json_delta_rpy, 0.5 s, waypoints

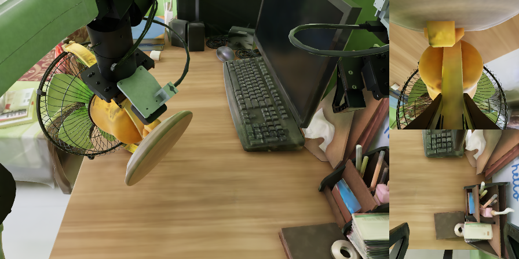R 277 -271 305, 45 2 -89, 1 -100 -2, 98. L 389 111 245, 36 9 -93, -71 67 -21, 21. Camera -53 -11 560, 74 -1 -67, -2 -100 -1

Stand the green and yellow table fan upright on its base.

{"left": {"position": {"x": -33.5, "y": -86.4, "z": -60.2}, "rotation": {"roll": 27.0, "pitch": -11.6, "yaw": -3.9}, "grip": 0.00}}
